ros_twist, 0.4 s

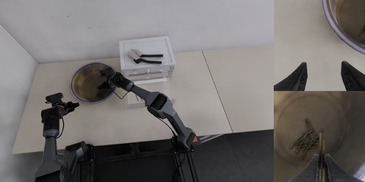R 389 130 135, 37 37 -85, 45 -87 -18, 8. L 227 353 199, 49 15 -86, 26 -96 -2, 45. Camera -115 -32 988, 46 -2 -89, -9 -100 -2

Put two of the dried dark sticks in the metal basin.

right_twist: {linear: {x: 0.052, y: 0.115, z: -0.082}, angular: {x: 0.05, y: -0.23, z: 0.22}}
right_gripper: {position: 0.000}
left_twist: {linear: {x: 0.000, y: 0.000, z: 0.000}, angular: {x: 0.00, y: 0.00, z: 0.00}}
left_gripper: {position: 0.046}
